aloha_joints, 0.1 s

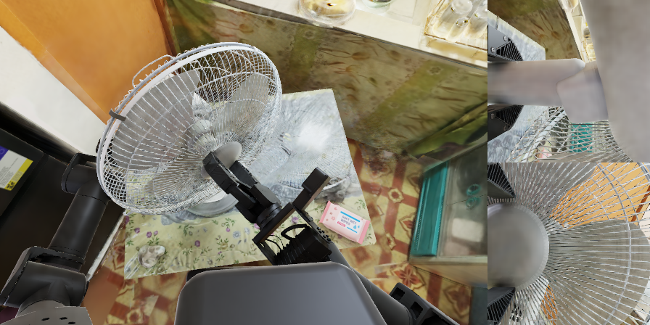R joints 4 -28 46 -148 -75 0 -42, 348 76 381, 76 64 -14, 18 -41 -89, 101. L joints -18 37 -22 -73 27 -16 -67, 477 151 196, 25 -95 -17, -97 -23 -11, 49. Camera 143 21 898, 35 1 -94, 2 -100 0
[-0.312, 0.640, -0.378, -1.268, 0.471, -0.280, -1.176, 0.45, 0.065, -0.491, 0.804, -2.586, -1.312, -0.002, -0.738, 0.94]

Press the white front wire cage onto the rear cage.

[-0.312, 0.640, -0.378, -1.268, 0.471, -0.280, -1.176, 0.20, 0.125, -0.419, 0.816, -2.581, -1.444, -0.148, -0.724, 0.80]
